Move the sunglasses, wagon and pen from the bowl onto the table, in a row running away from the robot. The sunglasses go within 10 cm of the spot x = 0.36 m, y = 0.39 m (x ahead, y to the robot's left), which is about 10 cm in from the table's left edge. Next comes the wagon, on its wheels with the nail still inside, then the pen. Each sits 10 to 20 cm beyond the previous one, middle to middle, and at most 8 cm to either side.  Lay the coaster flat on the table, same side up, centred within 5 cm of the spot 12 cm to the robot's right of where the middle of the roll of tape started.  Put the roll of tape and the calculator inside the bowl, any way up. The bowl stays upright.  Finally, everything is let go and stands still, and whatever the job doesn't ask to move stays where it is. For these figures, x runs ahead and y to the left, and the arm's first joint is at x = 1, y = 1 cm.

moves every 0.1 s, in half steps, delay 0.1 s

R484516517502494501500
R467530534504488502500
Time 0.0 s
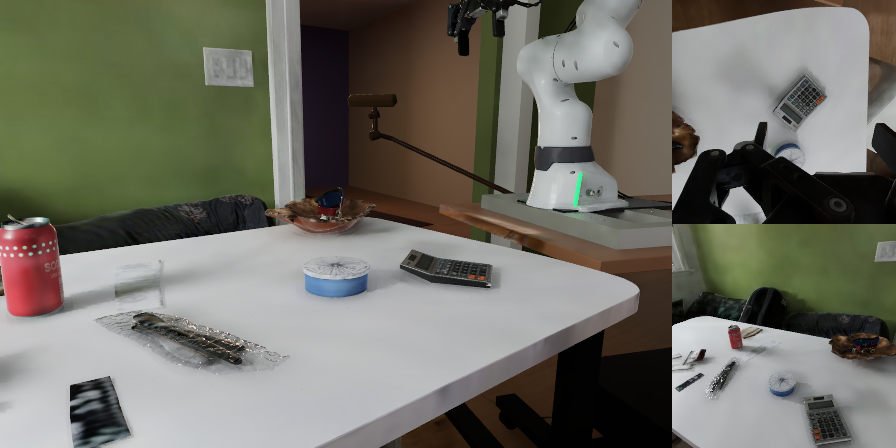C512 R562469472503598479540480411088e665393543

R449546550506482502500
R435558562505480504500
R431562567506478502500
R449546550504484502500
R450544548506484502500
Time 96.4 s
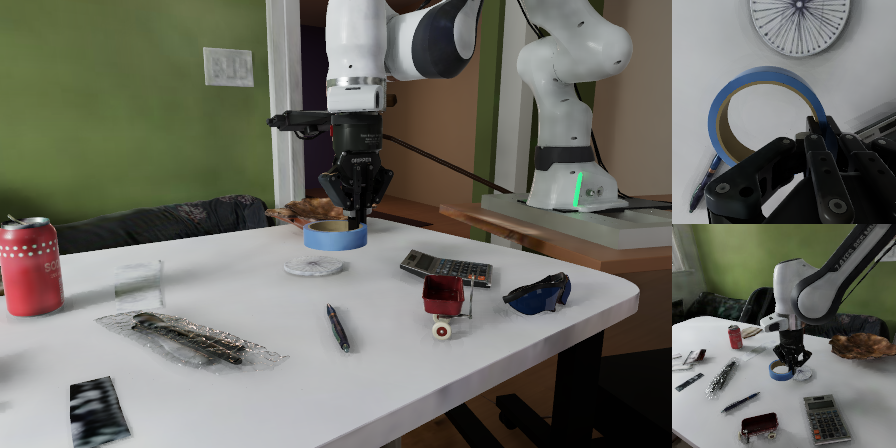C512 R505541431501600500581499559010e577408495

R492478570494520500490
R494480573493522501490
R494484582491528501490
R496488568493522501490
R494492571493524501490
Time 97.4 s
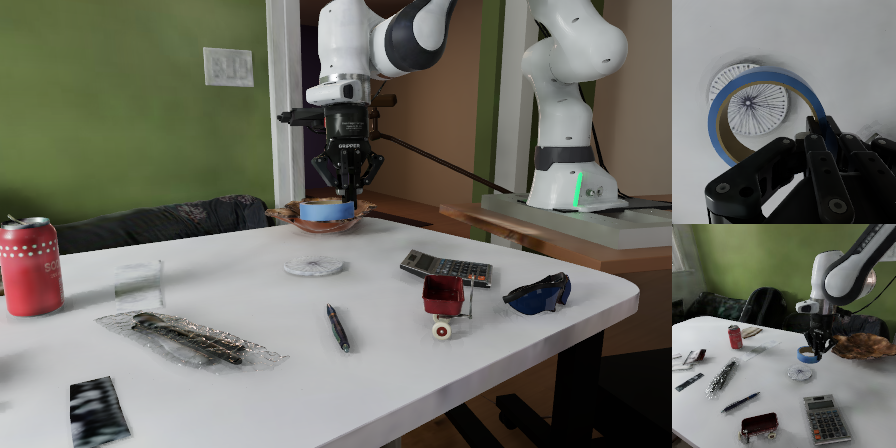C512 R503537459503600492596499529010e582399508

R488496586493528501490
R487496573494522504490
R485496578494522504490
R486496581494524504490
R485496589494528504490
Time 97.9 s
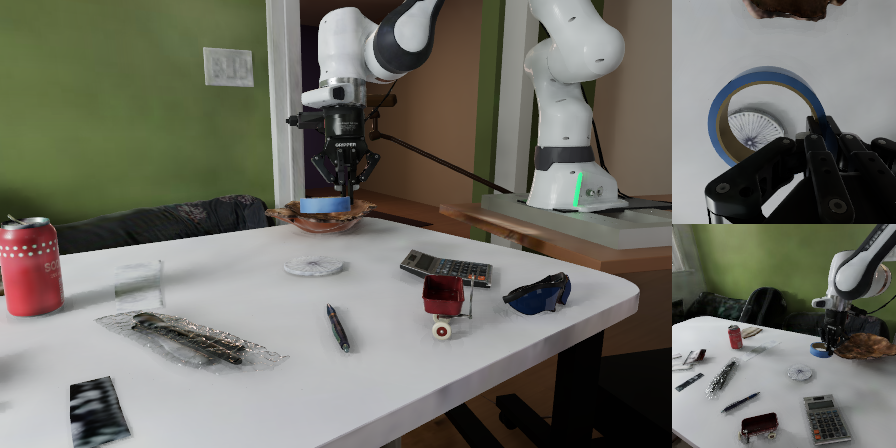C512 R503537473503599487599499512010e583397513

R486496576497522503490
R485494578497524503490
R484494580495526502490
R483494588494528504490
R484496576496522505490
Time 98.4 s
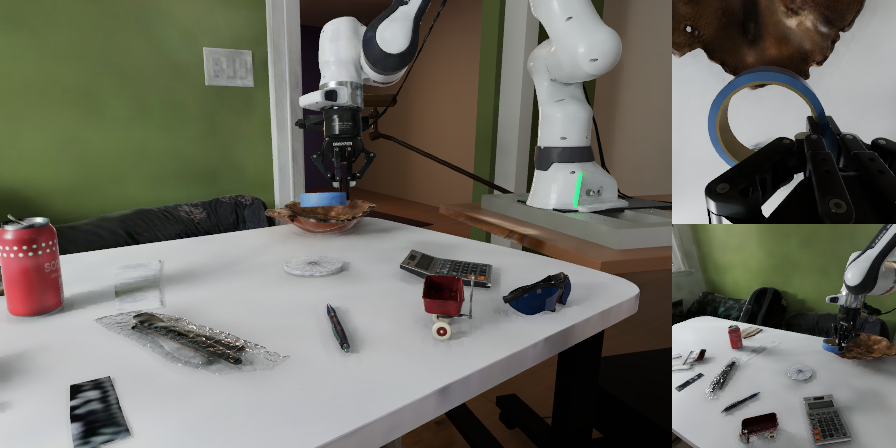C512 R502537488502599483600497494010e585395518

R483496582497518503490
R483496582498514504490
R482496590498514504490
R485496574498510504490
R486512570498506504490
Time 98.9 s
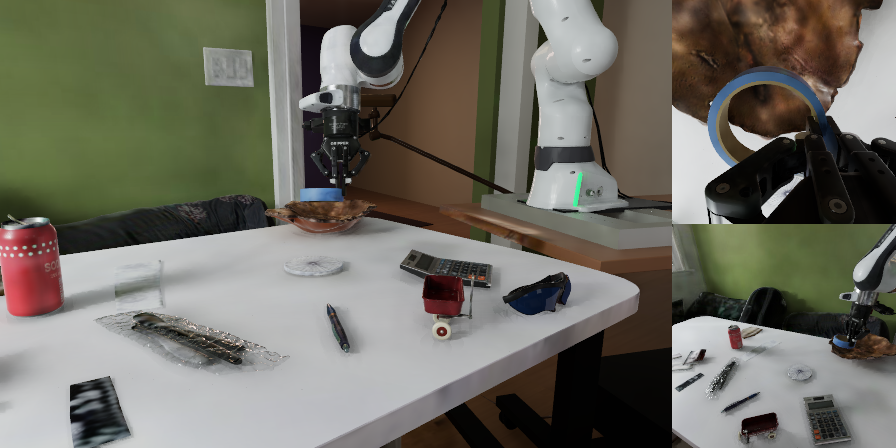C512 R500538504499598481598497481010e585394523

R487524562
R489526547
R485540535
R482548523
R480554516
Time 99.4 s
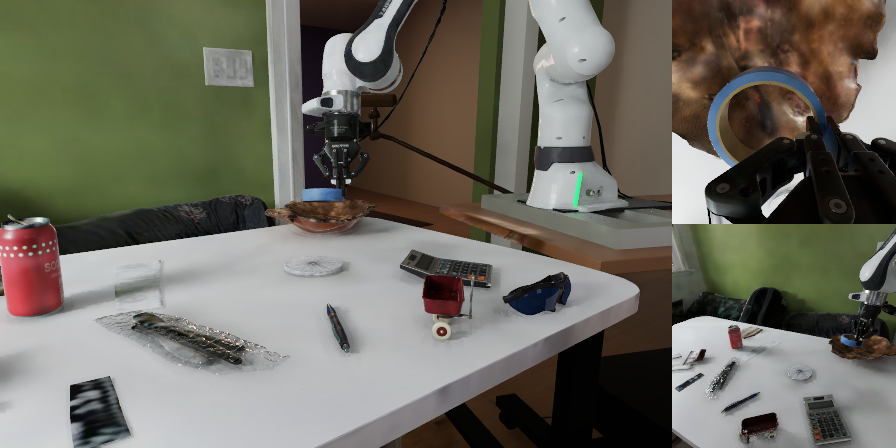C512 R501540513499598479598496478010e584395526

R480548511
R479542509
R475536507
R474532506
R472532506
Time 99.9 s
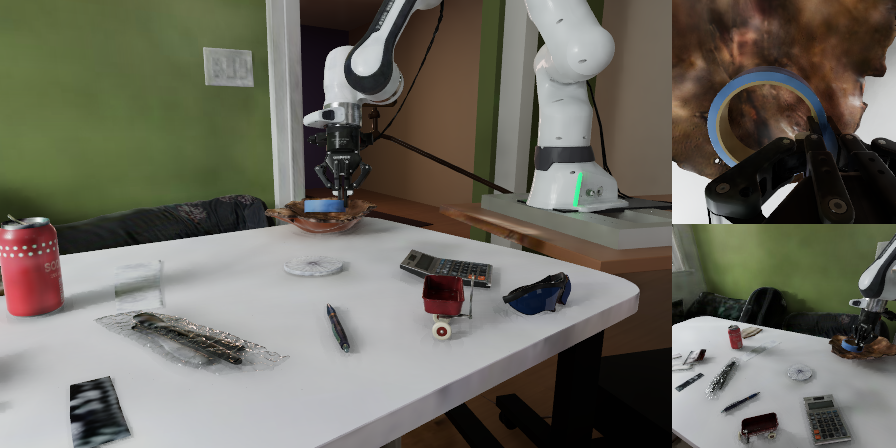C512 R502546514499598480598496478010e581397526

R472532504
R472534504
R471530503
R470524500
R470518500
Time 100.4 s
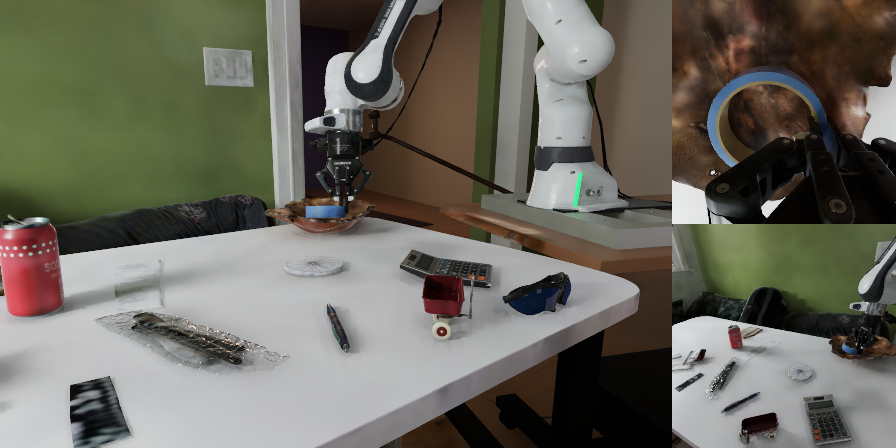C512 R502549515499598480598496478010e579399526

R468514500
R468512500
R468512500
R470514500
R470514500
R474514500
R478512500
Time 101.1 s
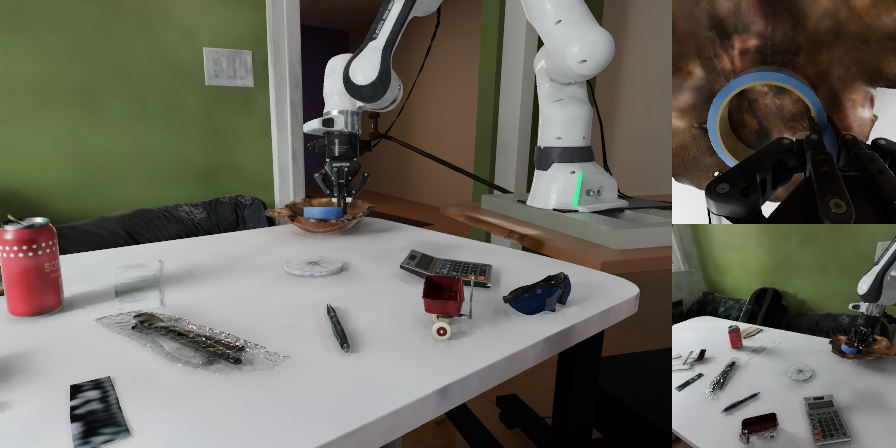C512 R501550515499598480598497479010e578400527

R480510500
R483508499
R486506498
R487506499
R489506500
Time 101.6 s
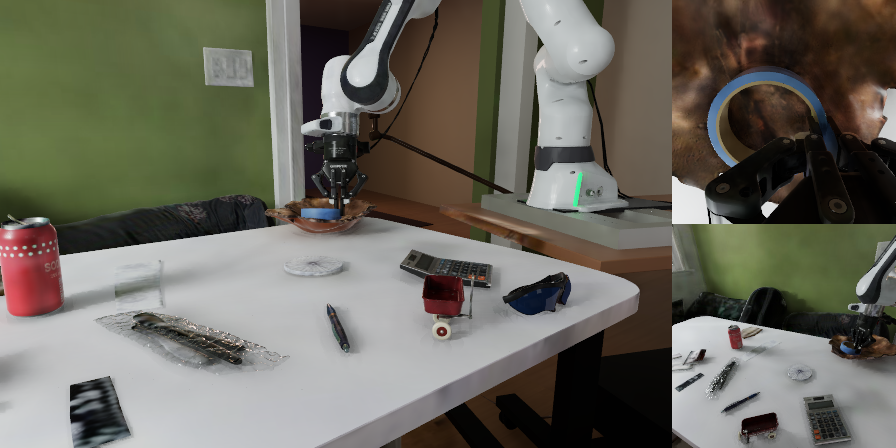C512 R499551515498598480598498479010e577400527

R494504500
R494504500
R494502500
R494502500
R494502500
R494504500
R496504500
R496504500
R496502500
R496502500
R496502500
R496502498
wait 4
R498502499500500500525
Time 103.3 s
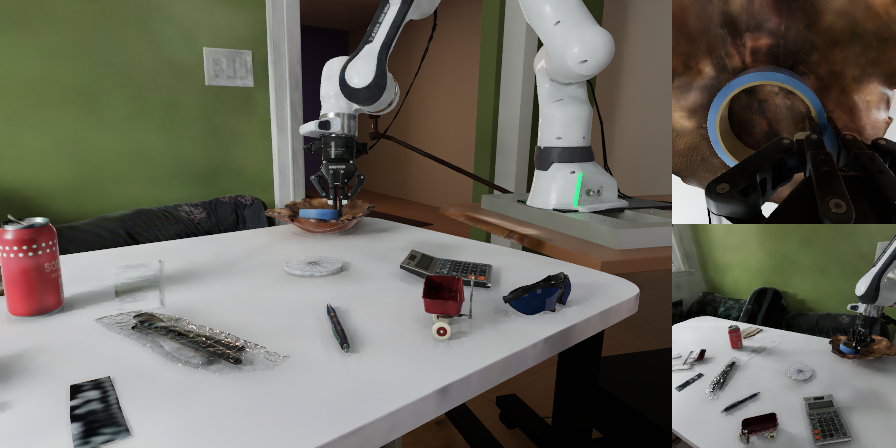C512 R498551515498598480598498479010e576401527

R498502499500500500525
R500500500500500500525
R500500500500500500515
hold
hold
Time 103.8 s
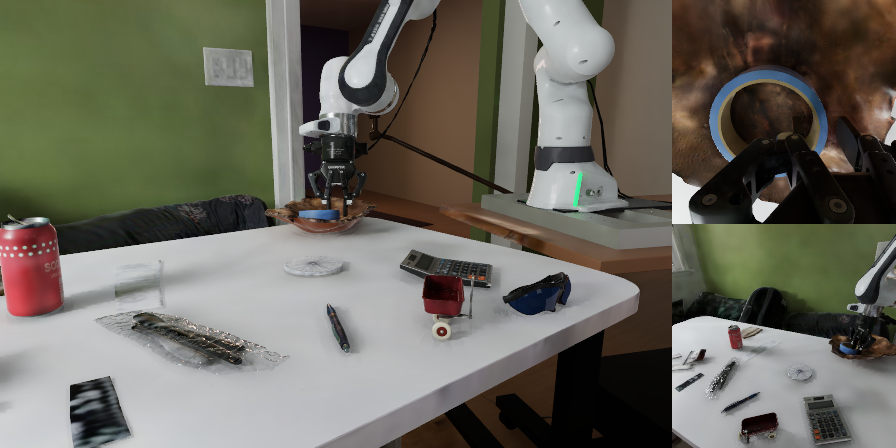C512 R498551515498598480598498479035e576401527

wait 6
R502472505
R502444512
R510404502502500496500
R521368491501500492500
R532384464502502486500
R542414441505504478500
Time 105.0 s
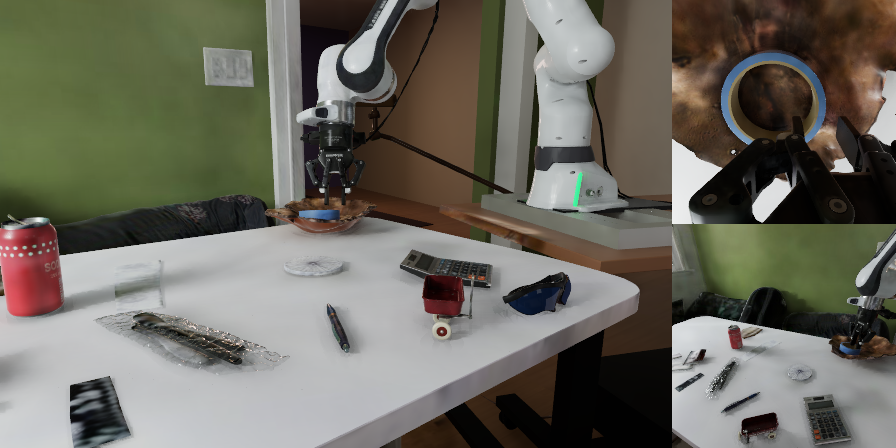C512 R497542513499598478598497480035e580398526

R547452424508504475500
R540482445508504480500
R534496445508504480500
R532500444509504478500
R531500435508506475500
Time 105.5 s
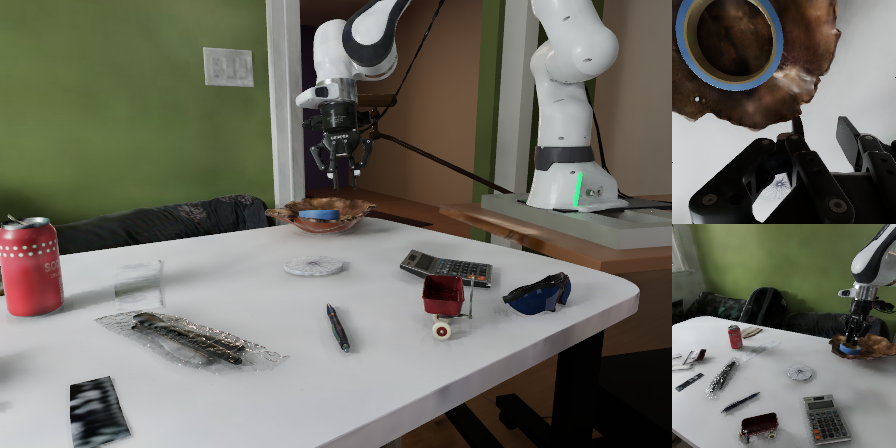C512 R503534499509597477597486480035e586394522

R521500448508504480500
R519504443508504480500
R523506440509504478500
R525506430510504476500
R520504448510504480500
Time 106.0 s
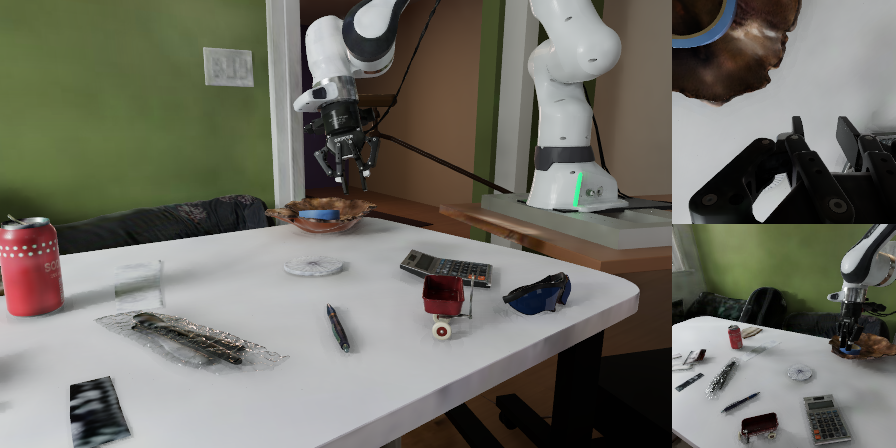C512 R508534485520595477594475478035e584395519

R519504445510504480500
R520504441511504479500
R524504432512504477500
R517504449512504481500
R516510446512504481500
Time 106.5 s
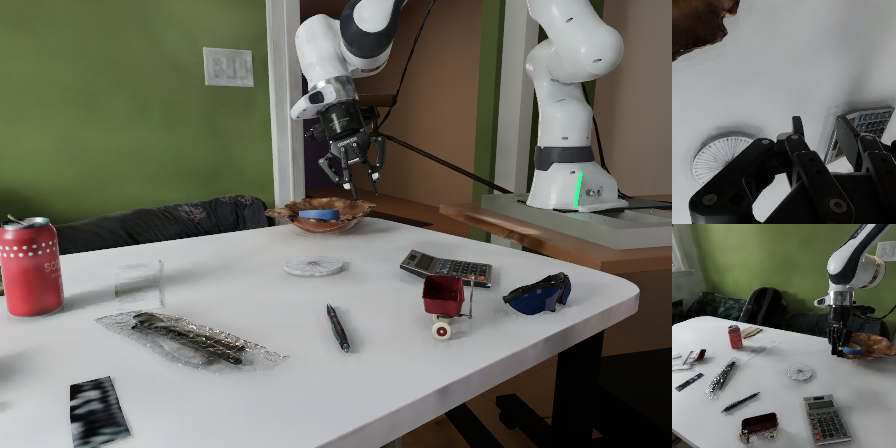C512 R513534471531592477591464477035e580398515

R519514443511504479500
R521518433512504477500
R514516450510504480500
R513524447510504480500
R514526452510504480500
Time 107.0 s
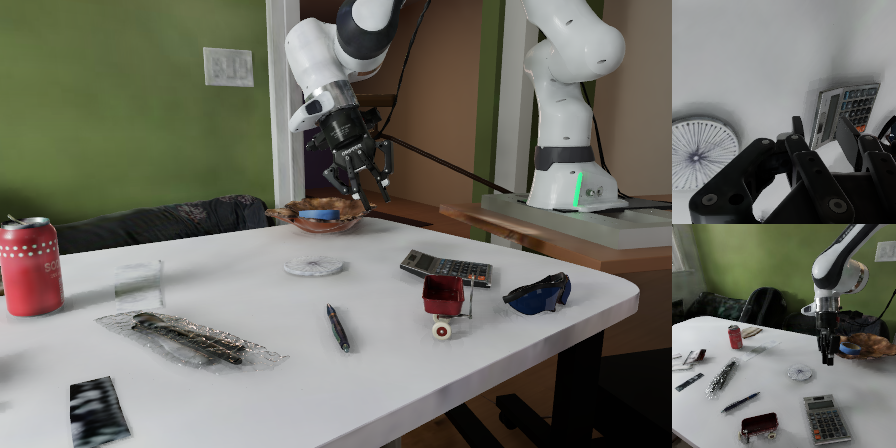C512 R517537458540589477586455477035e575403510

R514528452510504480500
R513526453510504482500
R508520464511504485500
R506516474510504487500
R505512483509504489500
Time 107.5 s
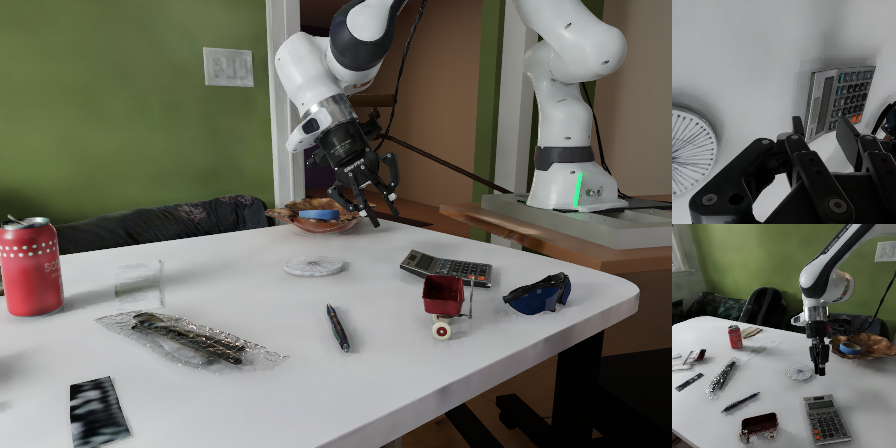C512 R520541448548585478582447476035e570410507

R504510486509504489500
R505510489508506490500
R505508489510506491500
R506508490510506491500
R507508488510504491500
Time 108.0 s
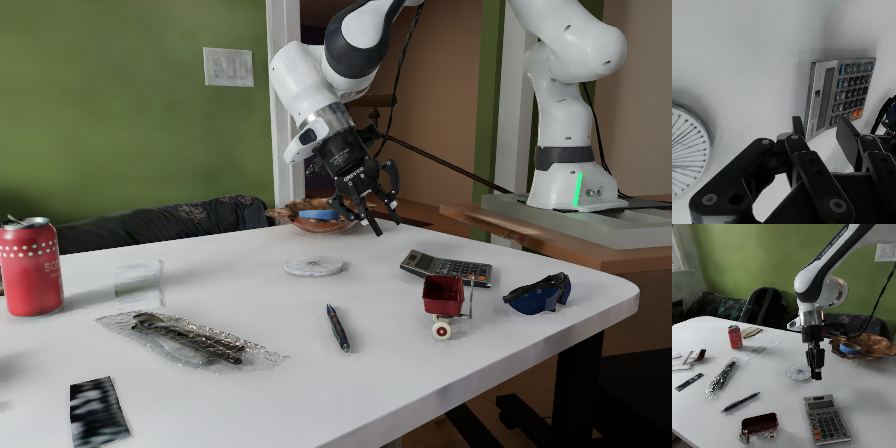C512 R520544444551583478579444476035e567414505

R506506490508504492500
R504504495508504492500
R502500501509504495500
R501498503509504495500
R502496505509504495500
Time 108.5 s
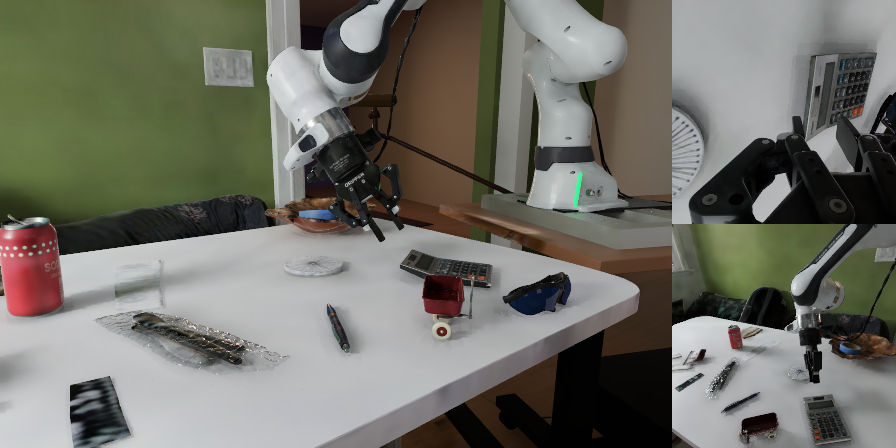C512 R521546442553582478578443476035e566416504

R502494505509504495500
R502496505509504495500
R502496505508504497500
R504496506508504497500
R504498506508504497500
R504498506508504497500
R504498506508504497500
R504498506508504497500
R504498506508504497500
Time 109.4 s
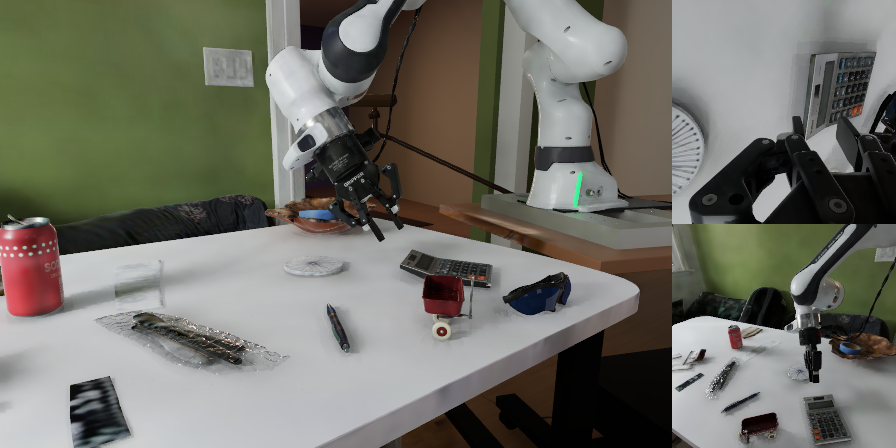C512 R521545442553582478578443476035e566416504

R504498506508504497500
R502498505507502499500
R500498506
R498498506
R498498506
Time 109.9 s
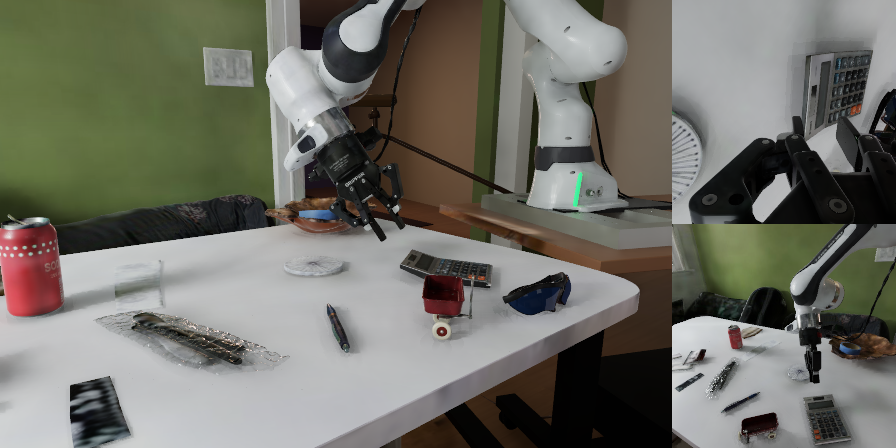C512 R521545442554581479577442472035e566416504

R497498507
R511512505
R523526501504500500500
R536542497
R543550496504502502500
R536544497
R530536500
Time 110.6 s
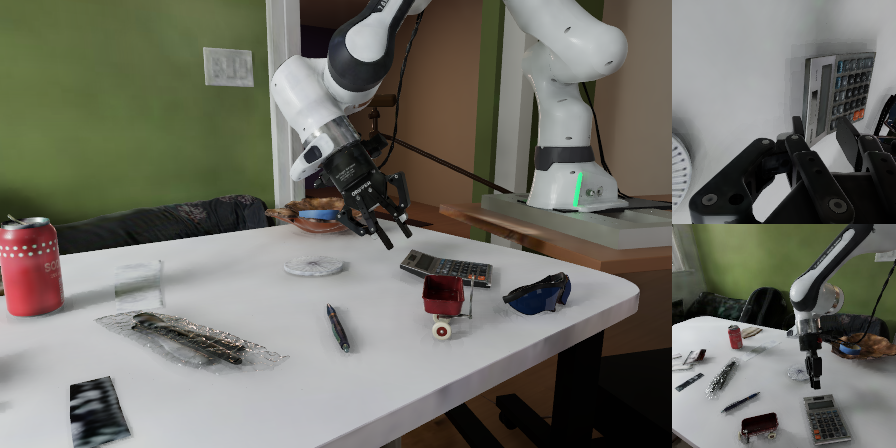C512 R525550441555581480576441472035e565417503

R526526500
R520520500
R520518500
R518516499
R519516497
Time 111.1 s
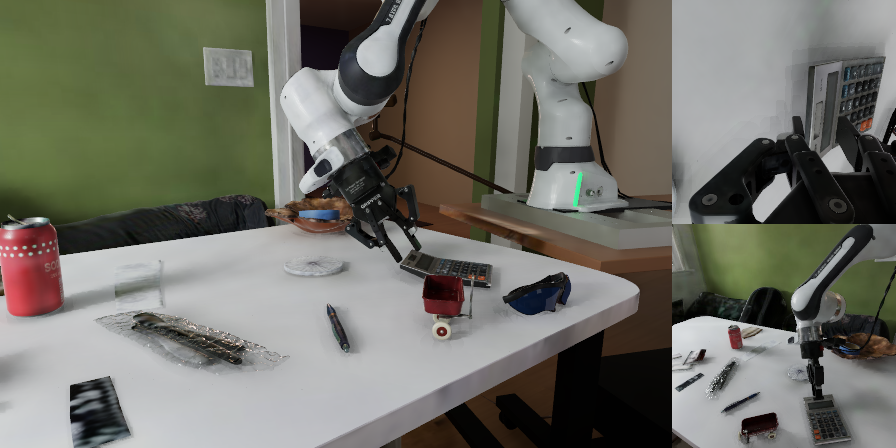C512 R528554440555581481576442471035e565418502

R519514497
R519512497
R519508497
R519506497
R519506497
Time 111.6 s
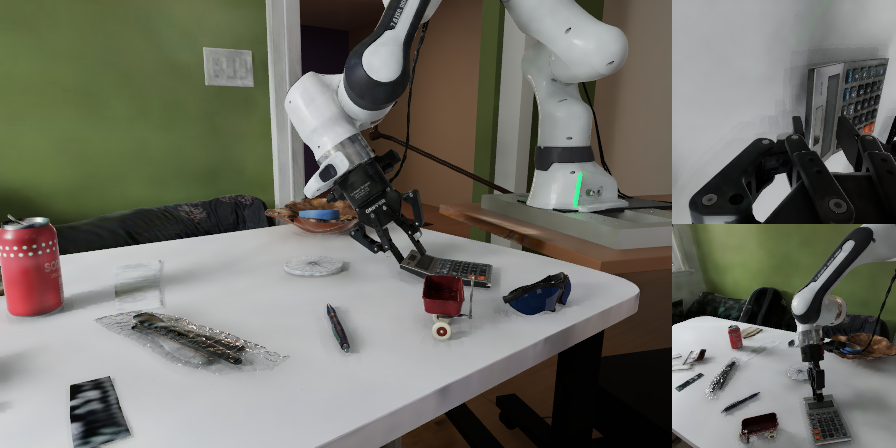C512 R530556440555581481576442471035e565419501

R520506498
R518504499
R513502499
R511500500
R508500501
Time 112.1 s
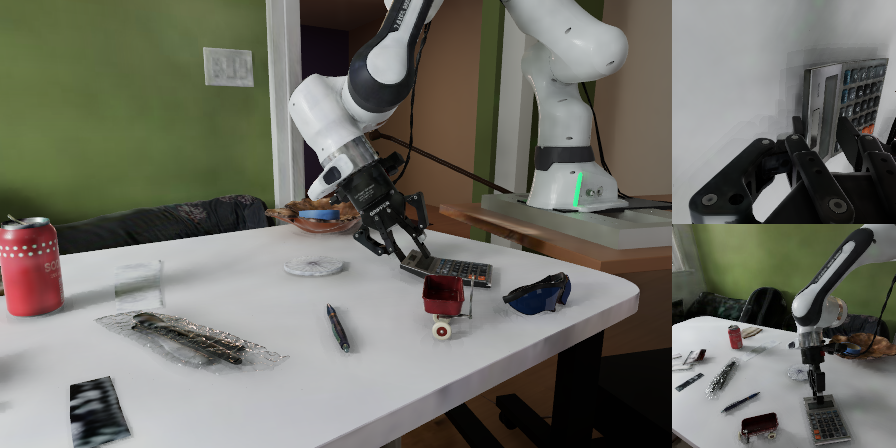C512 R532557439555581481576442472035e565419501

R508500501
R508500501
R508500501
R508500501
R510498502
R509496504
R505492504
R503490503
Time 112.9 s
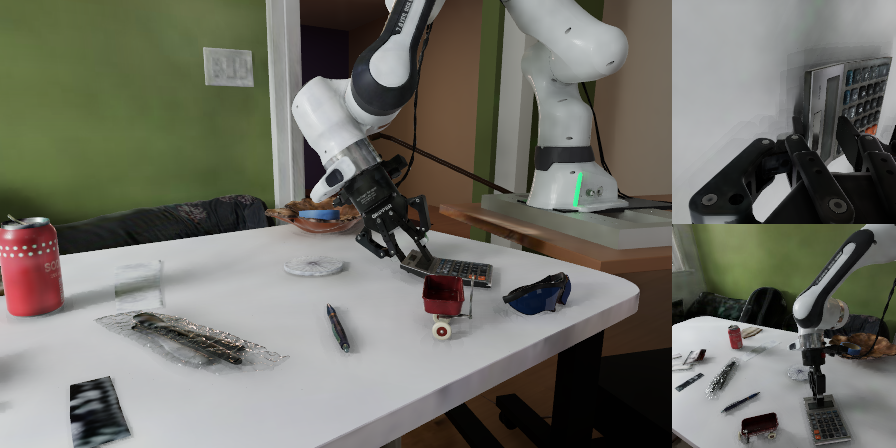C512 R532558439554582480576442470035e565418501

R503490503
R503490503
R503490503
R503490503
R501492503
R501496503
hold
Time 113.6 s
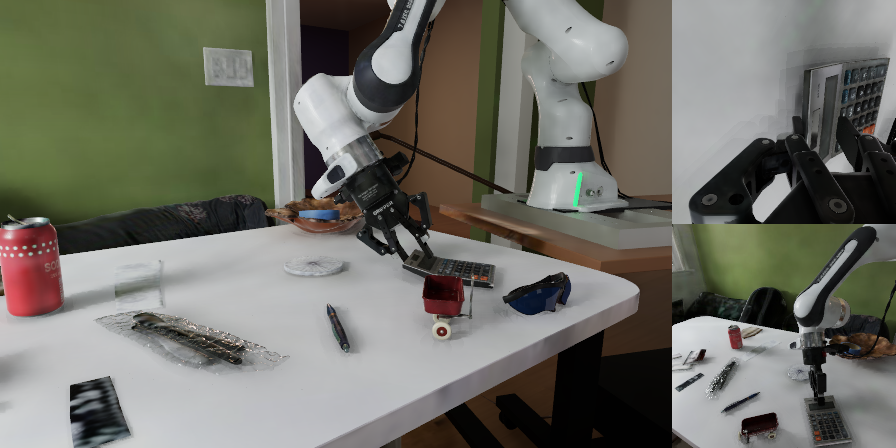C512 R533557439554582480576443470035e566417501

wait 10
R498506499
R501508498
R501508498
R501508498
R498508499
R498508499
R499506497
R499504497
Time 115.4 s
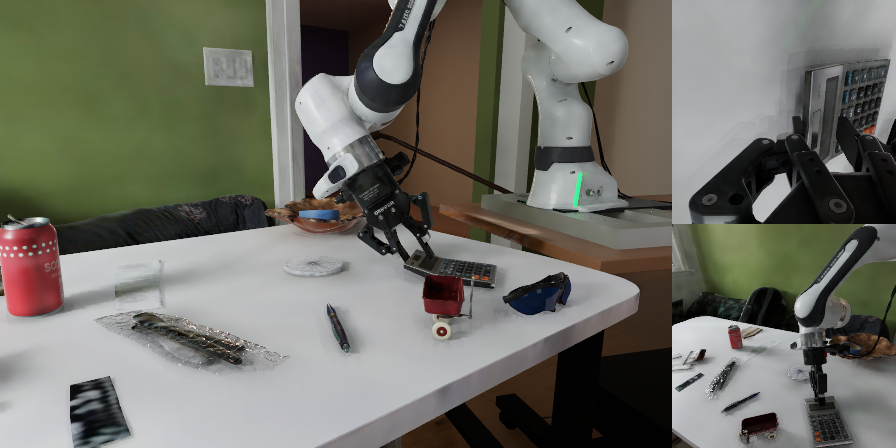C512 R533557439554582480576443470035e566417501

R499504497
R499504497
R499504497
R499504497
R499504497
R499502497
R497502497
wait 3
R496500498498500499465
R497500497498500499465
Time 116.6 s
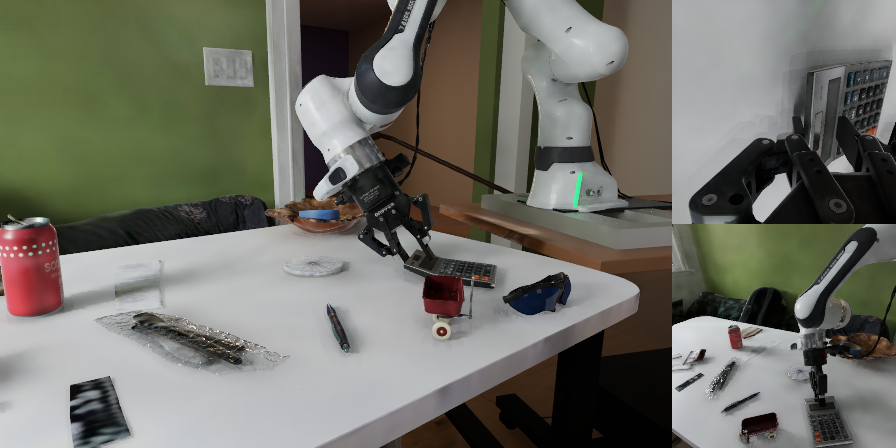C512 R533557439554582480576443470035e566417501

R496500498498500499466
R496500498500500500474
R496500500500500500474
R496500500500500500474
hold
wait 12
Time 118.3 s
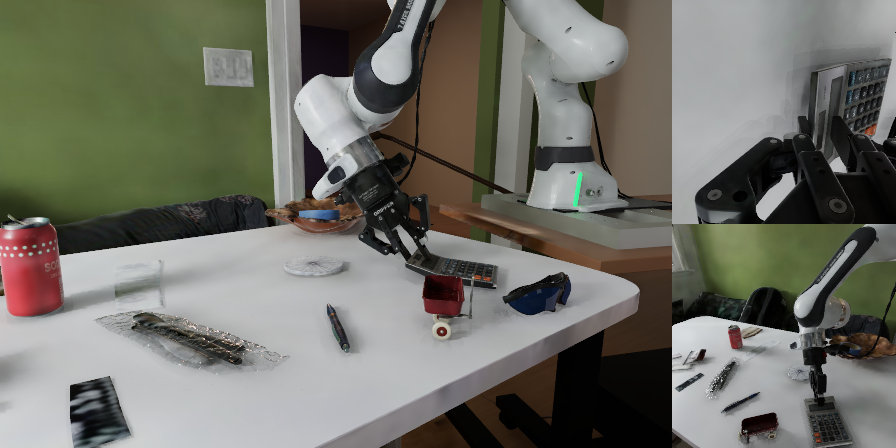C512 R533557439554582479576442471026e566417501

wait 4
R504486500
R507466499
R510448498
R512430496
R516418498
R519412501502502501477
R524412504504504500480
R530414506504504500482
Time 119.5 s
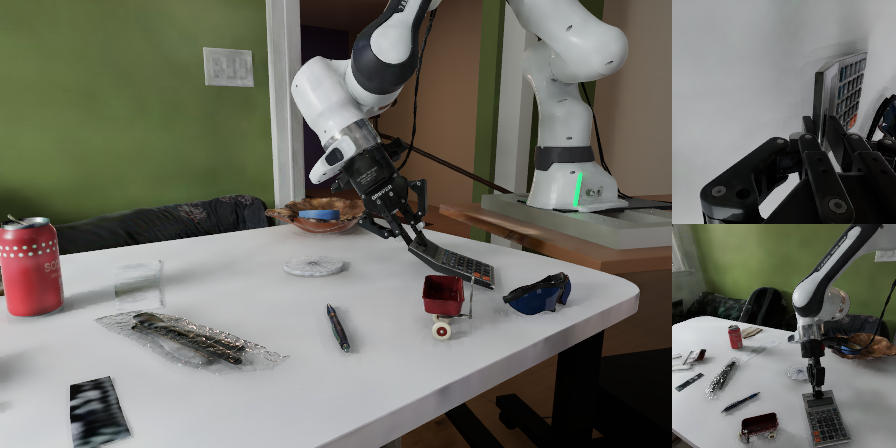C512 R532549437554582479577442473017e568413502

R536414506505504498484
R539414505503504497486
R539412505503506497487
R539412505503506497489
R536430506503506497490
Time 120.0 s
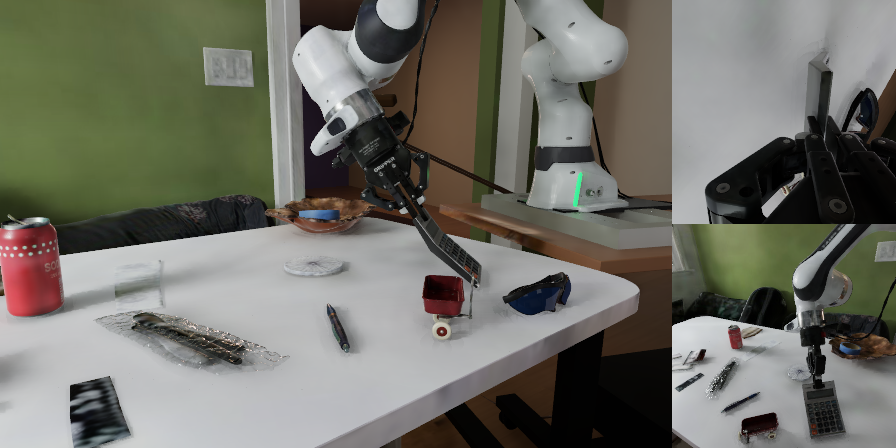C512 R533538437553582479578443473010e573408503

R536446506503506497490
R536462506502506494490
R536470506502506494490
R534472506502506494490
R531472504502506494490
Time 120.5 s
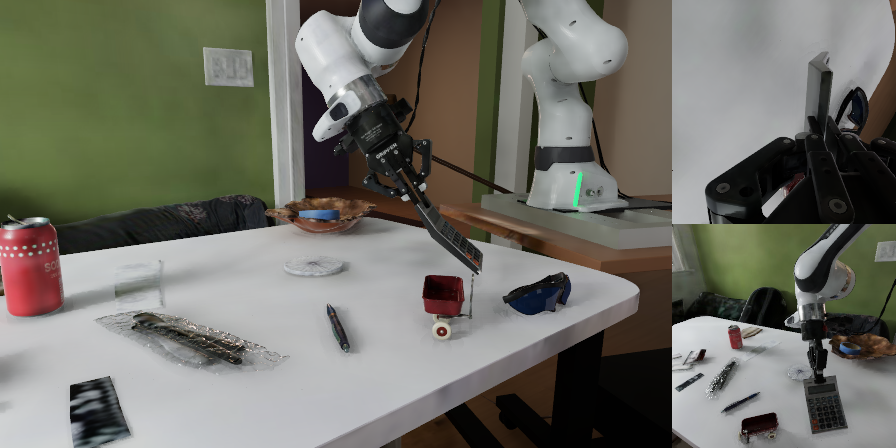C512 R533534437552583480578444473010e576405504

R530470501502506494490
R530470501502506496490
R530470501502506496490
R530470501502506496490
R530470501502506496490
R530470501502506496490
R527472503
R520476504
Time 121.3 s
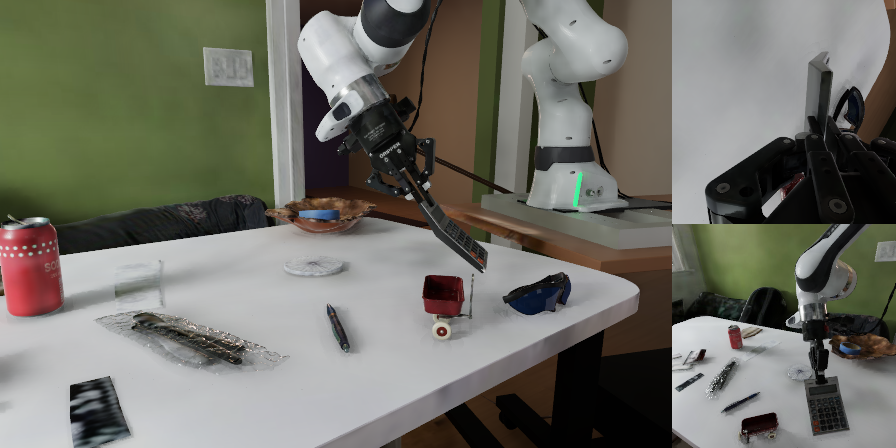C512 R535533437553582479577443471010e577404504

R511482505
R503492503
hold
R496504498
R494506498
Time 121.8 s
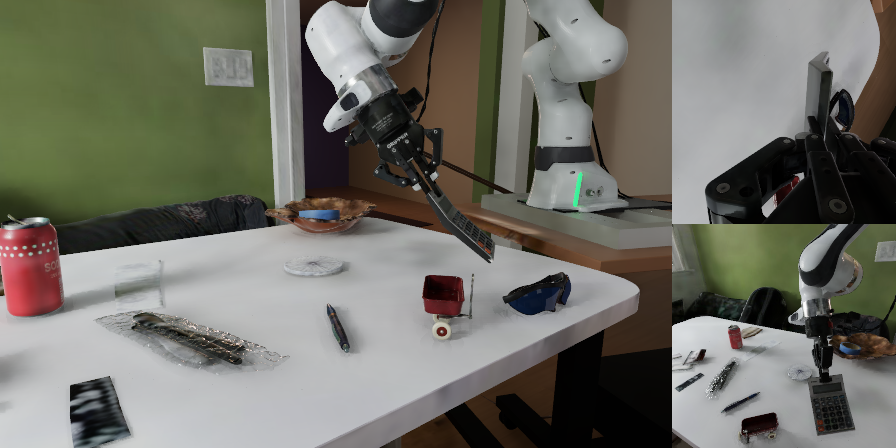C512 R538529438553582479577443470010e580401505

R495504496
R495504496
R495504496
R495504496
R495504496
R495504496
R496476494497508497490
R498448495495518496490
R493424517495532496490
R489408541494542498490
R487428573494544500490
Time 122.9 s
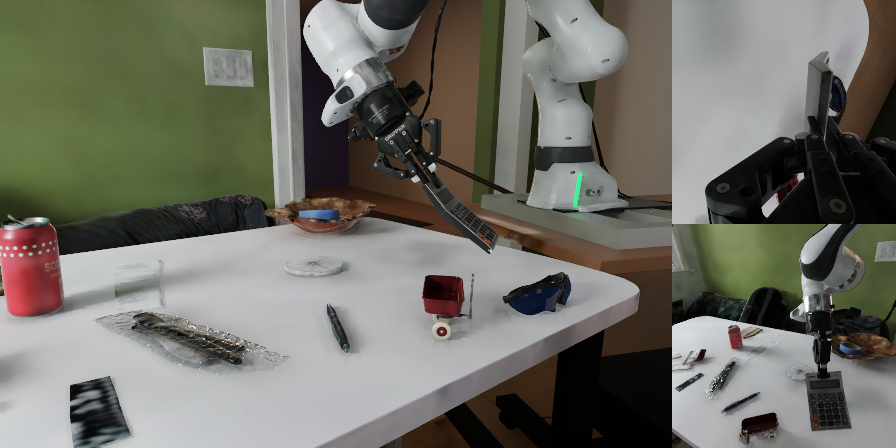C512 R537524437553580471571440464010e582399507

R488454597496540500490
R487482609498538499490
R492498583497526501490
R488504577497524501490
R482506575495524502490
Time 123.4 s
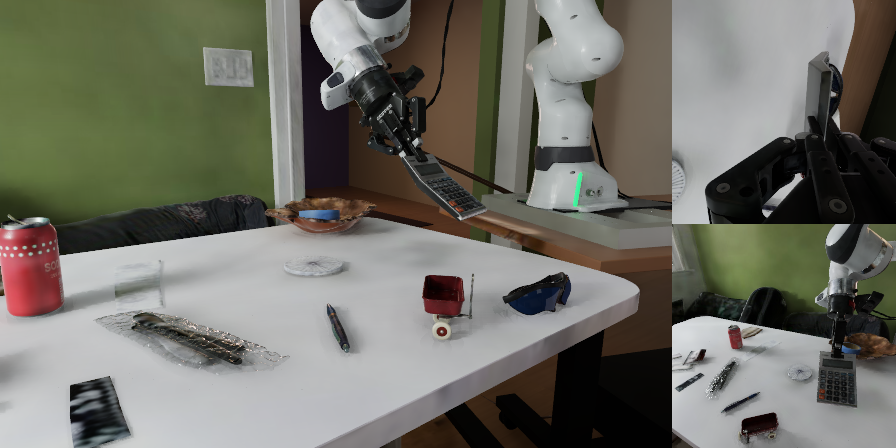C512 R533517452546577457558437449010e591392515

R476506583494526504490
R479502571495520507490
R479500578495522507490
R480498580495524507490
R477498588494528504490
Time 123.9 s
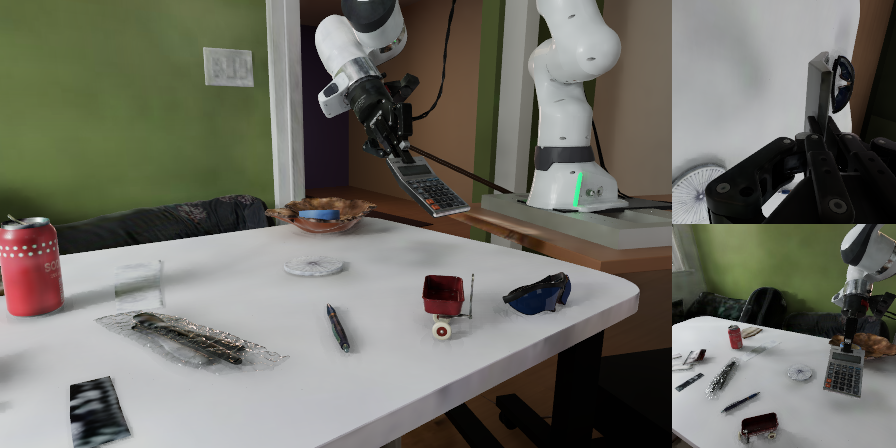C512 R530518464541576449549435442010e592391519

R483498573496520505490
R480500578496522505490
R480498578496524505490
R477498588494528504490
R483498573495520507490
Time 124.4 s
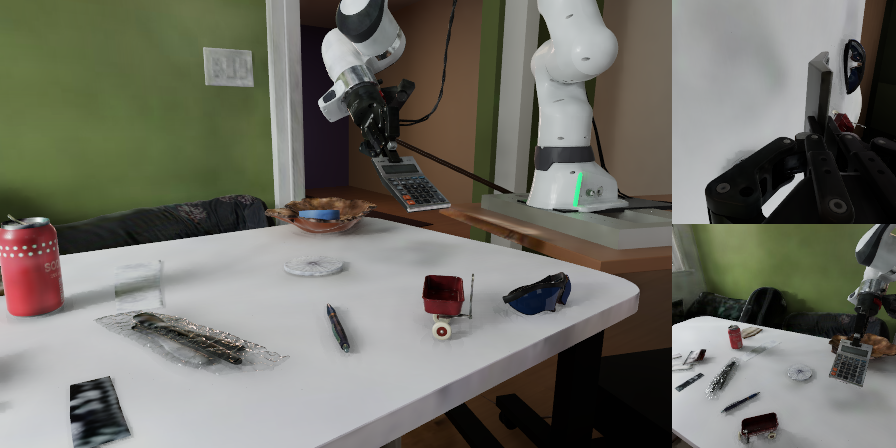C512 R525519479531574440536432436010e593390523

R481498577495522507490
R482498579494524504490
R479498587494526504490
R484496571496520505490
R482496575496520505490
